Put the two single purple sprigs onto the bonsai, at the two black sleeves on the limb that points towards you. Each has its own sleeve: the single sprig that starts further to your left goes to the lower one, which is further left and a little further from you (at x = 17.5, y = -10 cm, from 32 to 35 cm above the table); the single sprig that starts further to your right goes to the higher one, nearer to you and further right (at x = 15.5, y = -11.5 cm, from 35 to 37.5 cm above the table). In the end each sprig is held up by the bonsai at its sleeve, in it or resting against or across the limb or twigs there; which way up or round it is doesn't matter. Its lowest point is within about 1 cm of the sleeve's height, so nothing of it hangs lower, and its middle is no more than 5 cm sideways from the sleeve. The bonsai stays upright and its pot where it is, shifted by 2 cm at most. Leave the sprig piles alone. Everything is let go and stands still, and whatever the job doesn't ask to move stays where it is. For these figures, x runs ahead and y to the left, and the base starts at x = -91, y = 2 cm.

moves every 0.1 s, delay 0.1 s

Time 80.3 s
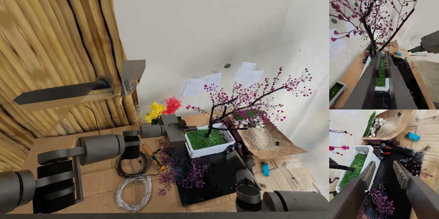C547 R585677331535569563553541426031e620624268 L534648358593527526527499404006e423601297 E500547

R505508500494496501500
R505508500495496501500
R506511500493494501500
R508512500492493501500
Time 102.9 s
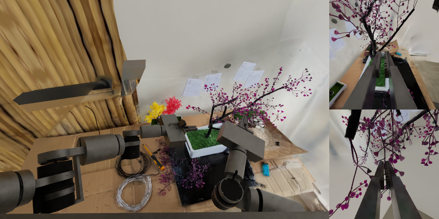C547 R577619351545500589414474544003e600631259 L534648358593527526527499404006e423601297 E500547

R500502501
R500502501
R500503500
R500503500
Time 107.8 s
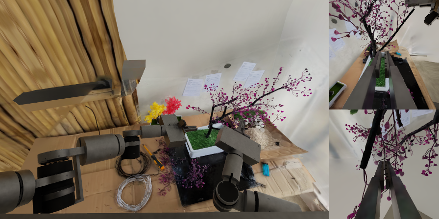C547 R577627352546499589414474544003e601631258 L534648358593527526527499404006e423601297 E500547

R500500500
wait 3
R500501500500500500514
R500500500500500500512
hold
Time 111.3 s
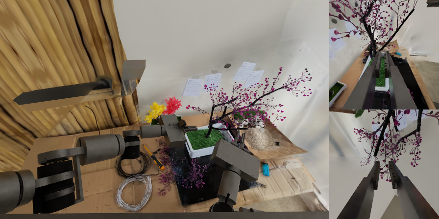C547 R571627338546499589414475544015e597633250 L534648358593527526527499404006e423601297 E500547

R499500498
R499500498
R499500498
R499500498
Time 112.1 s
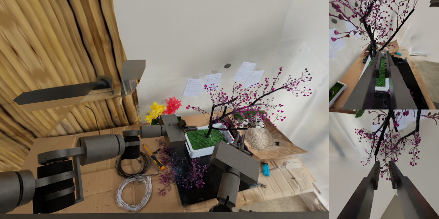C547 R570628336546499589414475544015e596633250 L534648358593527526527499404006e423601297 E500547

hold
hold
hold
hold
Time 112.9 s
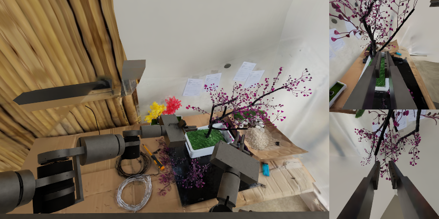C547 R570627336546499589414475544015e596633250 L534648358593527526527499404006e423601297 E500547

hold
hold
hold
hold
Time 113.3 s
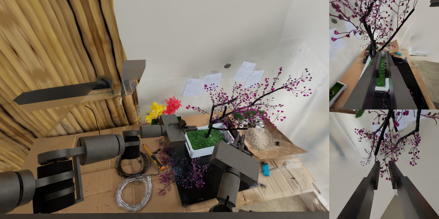C547 R570627336546499589414475544015e596633250 L534648358593527526527499404006e423601297 E500547

done
